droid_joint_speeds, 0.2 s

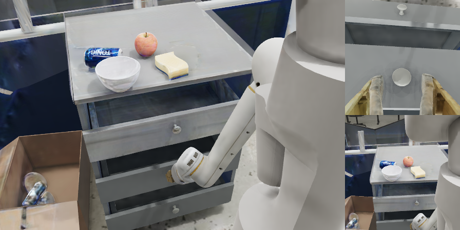R joints -1 46 49 123 -110 51 -55, 531 -38 -403, 57 2 -82, -4 100 0, 56. Camera -152 233 514, 72 -27 -64, -35 -94 0

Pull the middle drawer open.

[0.00, 0.14, -0.07, -0.11, -0.14, -0.01, -0.01, 0.91]
